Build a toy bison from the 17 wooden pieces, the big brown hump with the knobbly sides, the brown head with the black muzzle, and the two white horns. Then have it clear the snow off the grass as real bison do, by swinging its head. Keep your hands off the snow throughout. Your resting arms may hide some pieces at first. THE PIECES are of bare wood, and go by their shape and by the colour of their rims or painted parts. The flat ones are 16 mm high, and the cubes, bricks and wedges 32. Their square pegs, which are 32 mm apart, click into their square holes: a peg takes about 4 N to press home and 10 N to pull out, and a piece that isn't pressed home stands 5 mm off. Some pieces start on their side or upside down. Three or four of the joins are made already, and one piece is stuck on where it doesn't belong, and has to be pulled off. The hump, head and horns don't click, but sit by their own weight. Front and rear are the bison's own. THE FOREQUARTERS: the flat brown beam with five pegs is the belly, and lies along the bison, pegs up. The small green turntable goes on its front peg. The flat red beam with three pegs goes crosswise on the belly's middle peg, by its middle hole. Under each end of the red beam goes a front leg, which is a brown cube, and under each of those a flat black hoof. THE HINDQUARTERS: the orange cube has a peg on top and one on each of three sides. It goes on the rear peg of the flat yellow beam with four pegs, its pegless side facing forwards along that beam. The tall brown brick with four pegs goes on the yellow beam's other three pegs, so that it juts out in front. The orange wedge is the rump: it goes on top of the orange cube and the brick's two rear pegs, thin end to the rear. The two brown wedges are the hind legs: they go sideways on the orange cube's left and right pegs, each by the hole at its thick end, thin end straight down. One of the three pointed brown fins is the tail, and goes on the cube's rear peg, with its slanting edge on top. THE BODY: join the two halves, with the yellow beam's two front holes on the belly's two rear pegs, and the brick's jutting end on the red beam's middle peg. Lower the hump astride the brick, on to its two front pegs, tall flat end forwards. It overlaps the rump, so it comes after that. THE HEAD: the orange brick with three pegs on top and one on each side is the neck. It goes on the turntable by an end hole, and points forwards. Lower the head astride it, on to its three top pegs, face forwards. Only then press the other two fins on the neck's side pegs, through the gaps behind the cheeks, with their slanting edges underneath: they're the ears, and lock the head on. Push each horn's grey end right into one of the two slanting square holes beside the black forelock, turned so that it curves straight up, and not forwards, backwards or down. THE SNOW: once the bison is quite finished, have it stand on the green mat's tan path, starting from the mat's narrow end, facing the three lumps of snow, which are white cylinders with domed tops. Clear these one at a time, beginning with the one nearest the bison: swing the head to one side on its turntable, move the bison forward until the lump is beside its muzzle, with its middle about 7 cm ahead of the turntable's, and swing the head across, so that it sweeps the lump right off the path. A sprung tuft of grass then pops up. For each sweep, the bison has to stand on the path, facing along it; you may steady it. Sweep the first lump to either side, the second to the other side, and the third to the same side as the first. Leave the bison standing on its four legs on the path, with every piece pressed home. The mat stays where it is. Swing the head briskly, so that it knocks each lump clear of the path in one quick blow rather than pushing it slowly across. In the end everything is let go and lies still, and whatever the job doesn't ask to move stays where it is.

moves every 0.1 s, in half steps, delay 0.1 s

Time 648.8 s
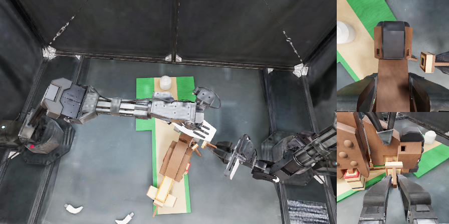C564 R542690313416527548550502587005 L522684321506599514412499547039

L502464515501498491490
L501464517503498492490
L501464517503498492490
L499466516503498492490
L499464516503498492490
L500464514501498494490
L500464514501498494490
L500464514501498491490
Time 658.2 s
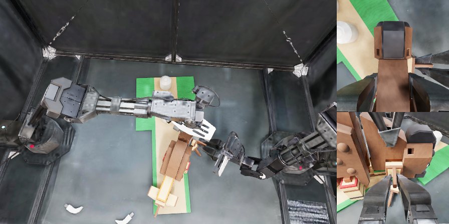C564 R534694316416526547550503587005 L522684322505599514412498547039

R500492496 L503466511501500491490
R499492494 L503464511501498491490
R498492492501496503496 L503466511501498491490
R498496492 L503466511501500491490
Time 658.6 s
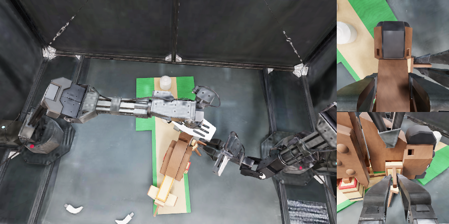C564 R534694316416526548550502586005 L522684322506599513412499547039

R498498492 L500466512503498492490
R500500493500496500496 L500466512503498492490
R500502493 L501466510501498494490
R501502494498498499496 L503464511503498492490
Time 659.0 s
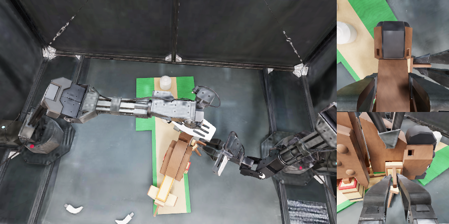C564 R533694317416526548550503587005 L522684322506599513412499547039

R504502498 L503466511501500491490
R506500499501500498496 L503464511501500491490
R506498501 L503466511501498491490
R504494500502502501496 L503466511503498492490
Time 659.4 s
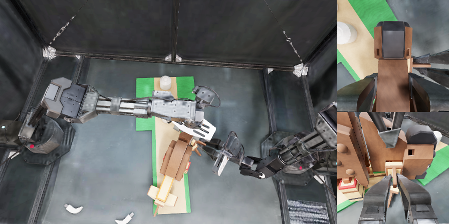C564 R533694317416526548550503587005 L522684322506599514412499547039

R506492499 L503466511503500492490
R504490498501500503496 L501466510501500491490
R502490497501498506496 L501466510501498491490
R500490493 L501466510501498494490
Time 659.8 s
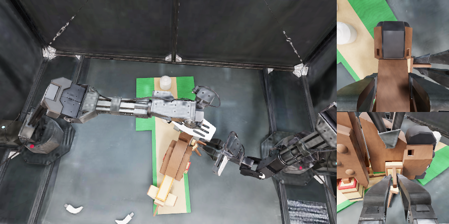C564 R533694317416526548550502586005 L522684322506599514412499547039

R497490489501494503496 L501464510501498494490
R499496490 L501466510501498491490
R499500490498494499496 L504470509501500491490
R499502490 L504468509501500491490
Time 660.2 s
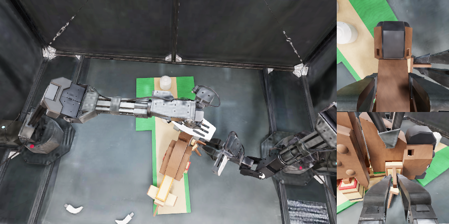C564 R533693317416526548550503587005 L522684322506599514412499547039

R501504491498496499496 L503466511501498491490
R503504495499498497496 L503464511501498491490
R507504497499500497496 L503464511501498491490
R505498496 L503464511501498491490
R503494495502498501496 L504466509503500492490
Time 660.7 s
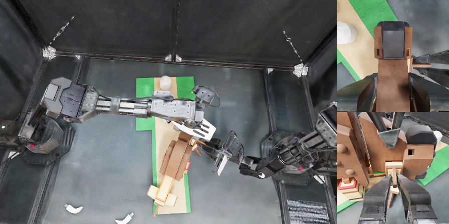C564 R533694317416527548550503587005 L522684322506599514412499547039

R500494496 L504466509503500492490
R499496497 L503466511501498491490
R498496499 L504466509501498491490
R499496497 L504466509503500492490
R499496497 L503466511503498492490
R499496497 L502466508501500491490
